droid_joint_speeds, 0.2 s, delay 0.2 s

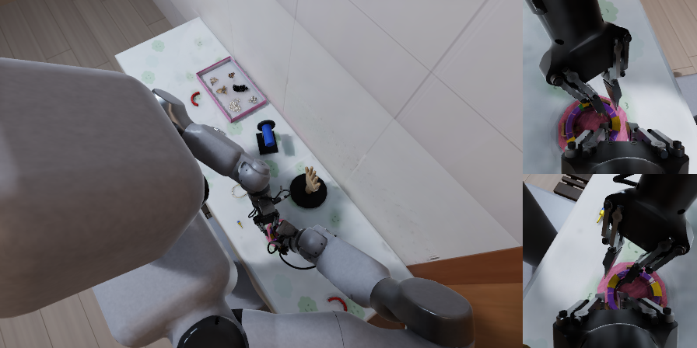R joints -150 -59 64 109 40 -13 -15, 249 -63 38, -16 33 -93, 90 43 -1, 16. L joints 32 -51 44 -109 0 37 46, 243 -38 37, -10 -49 -86, -98 20 0, 22. Camera 107 -174 1105, 21 31 -93, 83 -56 0

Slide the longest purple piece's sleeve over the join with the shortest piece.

[0.08, 0.01, 0.03, -0.24, -0.02, 0.46, -0.31, 0.82, -0.38, -0.05, 0.19, -0.07, 0.19, 0.03, 0.39, 0.75]
